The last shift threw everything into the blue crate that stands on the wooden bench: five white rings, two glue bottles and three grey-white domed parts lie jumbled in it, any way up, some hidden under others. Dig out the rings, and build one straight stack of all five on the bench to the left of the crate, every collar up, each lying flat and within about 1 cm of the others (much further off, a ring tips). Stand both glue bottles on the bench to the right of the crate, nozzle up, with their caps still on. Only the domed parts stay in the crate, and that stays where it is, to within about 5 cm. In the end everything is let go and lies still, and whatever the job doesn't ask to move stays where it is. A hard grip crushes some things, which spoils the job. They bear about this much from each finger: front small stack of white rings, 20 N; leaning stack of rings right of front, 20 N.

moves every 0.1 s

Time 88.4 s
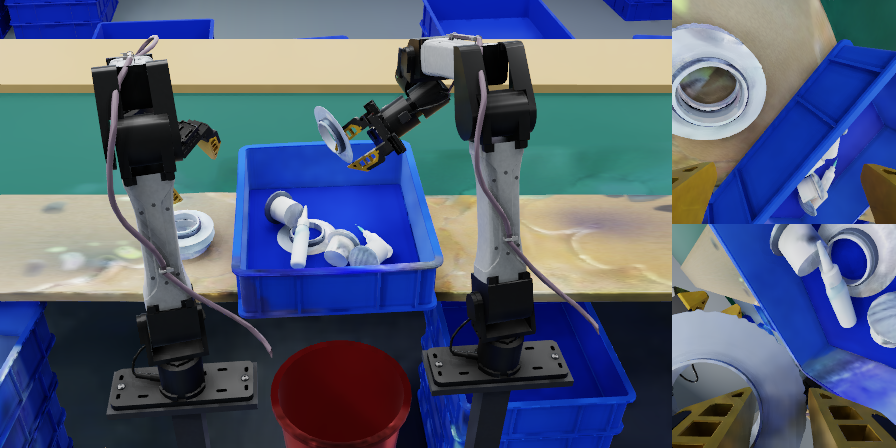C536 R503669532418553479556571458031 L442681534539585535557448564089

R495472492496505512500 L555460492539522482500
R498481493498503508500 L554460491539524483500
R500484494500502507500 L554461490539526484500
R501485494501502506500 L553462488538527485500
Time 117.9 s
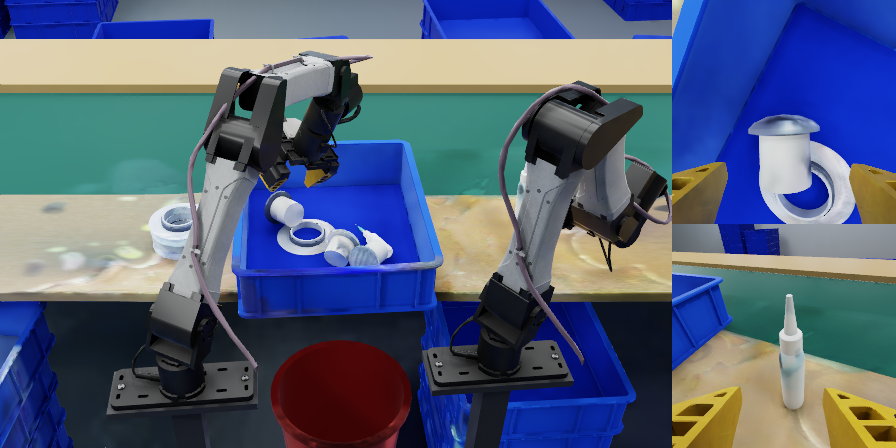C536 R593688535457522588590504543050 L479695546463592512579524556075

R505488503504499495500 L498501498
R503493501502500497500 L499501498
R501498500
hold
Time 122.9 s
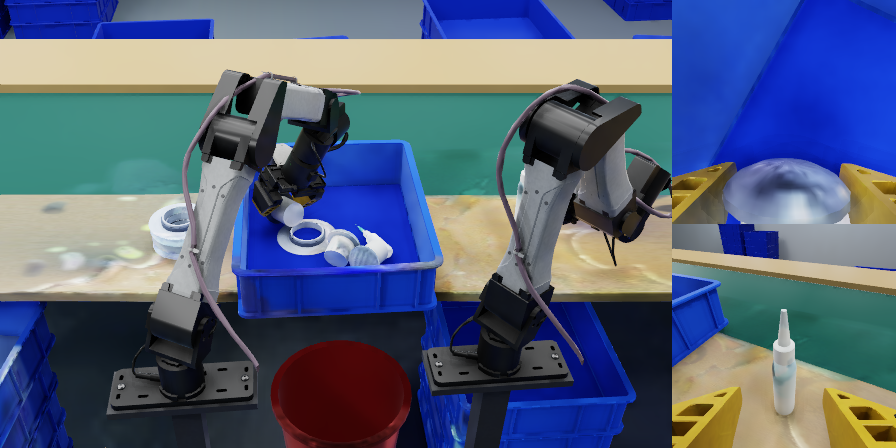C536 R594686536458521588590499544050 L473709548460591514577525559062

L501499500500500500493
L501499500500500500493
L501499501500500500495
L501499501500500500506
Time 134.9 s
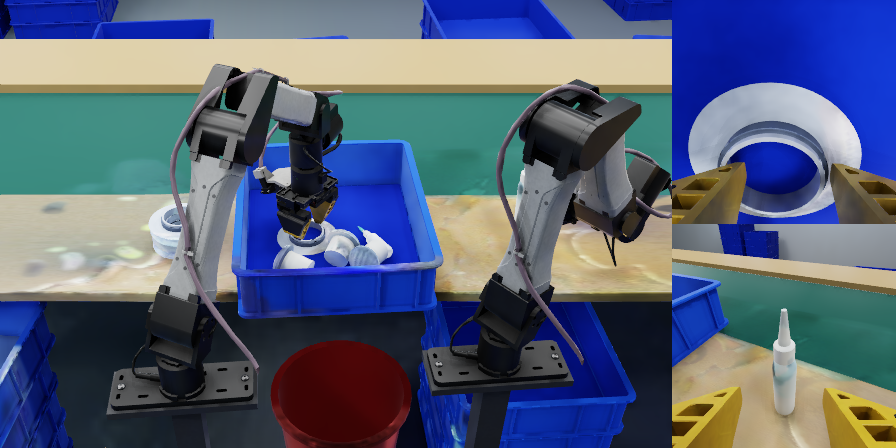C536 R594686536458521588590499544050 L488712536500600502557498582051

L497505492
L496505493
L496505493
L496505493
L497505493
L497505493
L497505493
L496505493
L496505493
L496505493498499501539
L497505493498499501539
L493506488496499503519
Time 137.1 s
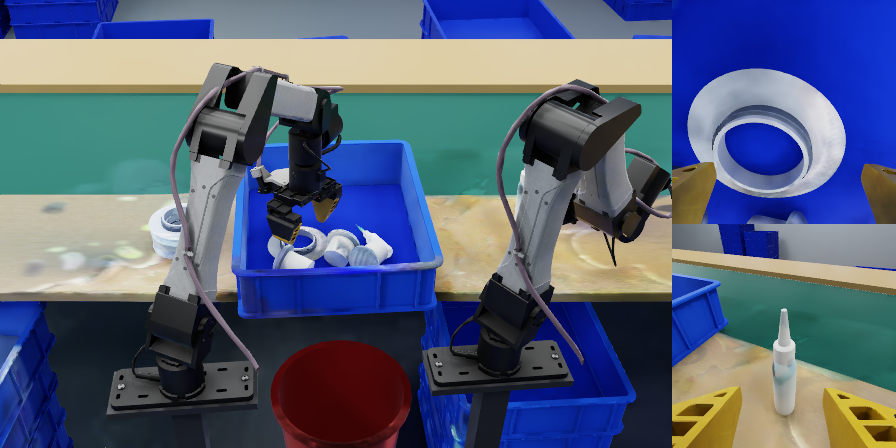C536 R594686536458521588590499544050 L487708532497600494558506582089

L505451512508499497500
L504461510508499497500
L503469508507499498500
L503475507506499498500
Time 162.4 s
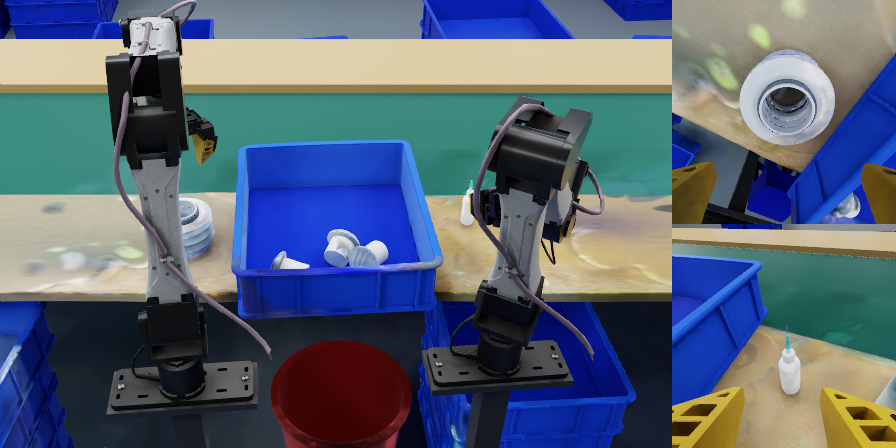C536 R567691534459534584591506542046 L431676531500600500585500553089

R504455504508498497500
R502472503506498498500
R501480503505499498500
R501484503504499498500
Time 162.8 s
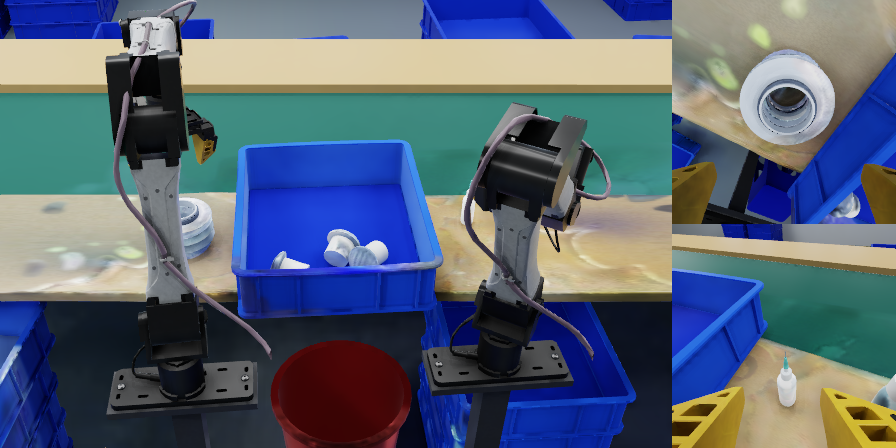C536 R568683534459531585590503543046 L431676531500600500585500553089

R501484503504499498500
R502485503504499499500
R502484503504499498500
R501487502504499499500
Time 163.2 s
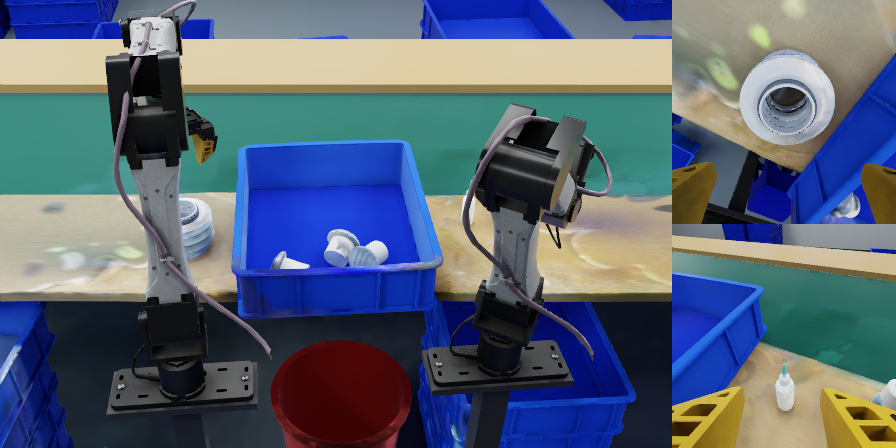C536 R568681535459530586590502543046 L431676531500600500585500553089

R500492501
R500497501
hold
hold
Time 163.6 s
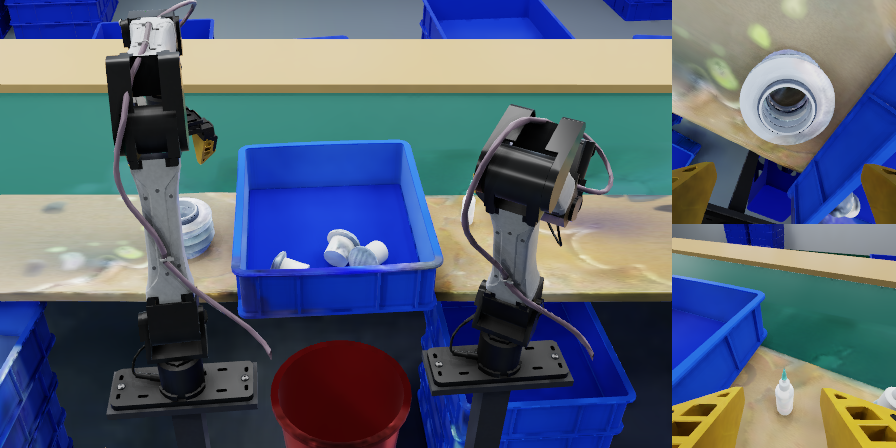C536 R568680535458529586590500544046 L431676531500600500585500553089

hold
hold
hold
hold
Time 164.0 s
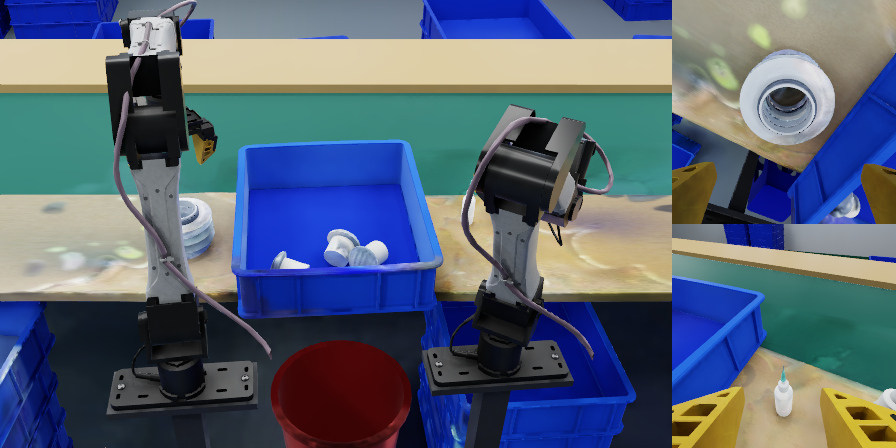C536 R568679535458528586590500544046 L431676531500600500585500553089

hold
hold
hold
hold
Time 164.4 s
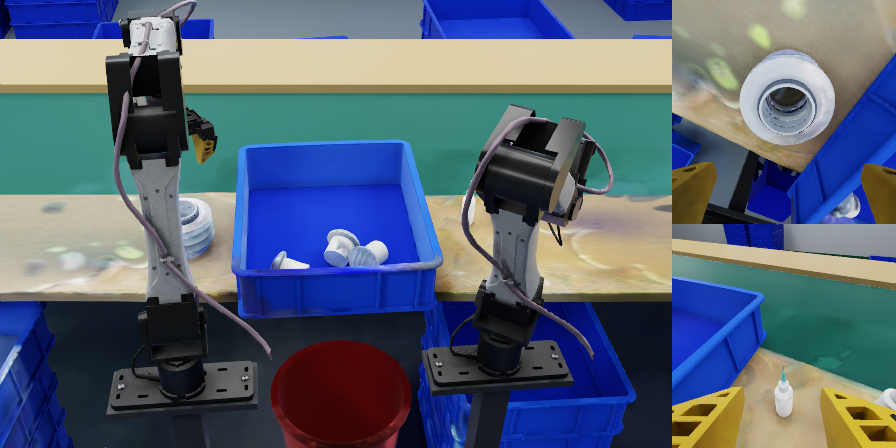C536 R568679535458528586590500544046 L431676531500600500585500553089

hold
hold
hold
hold
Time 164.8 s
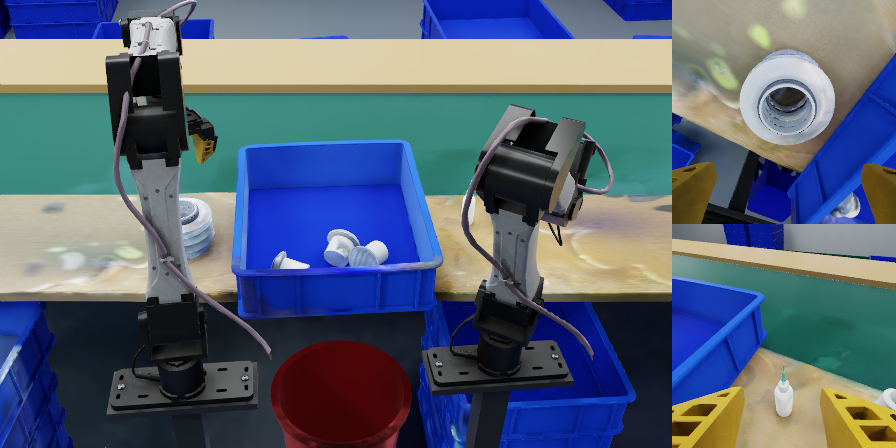C536 R568679535458528586590500544046 L431676531500600500585500553089

hold
hold
hold
hold
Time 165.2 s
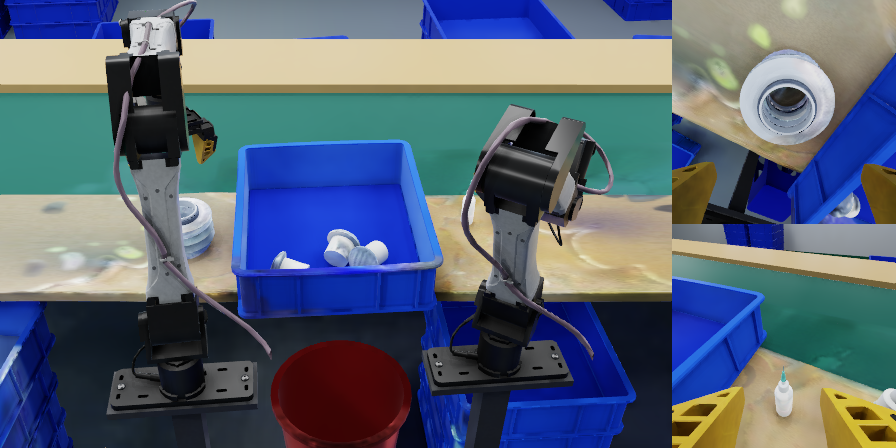C536 R568679535458528586590500544046 L431676531500600500585500553089

done
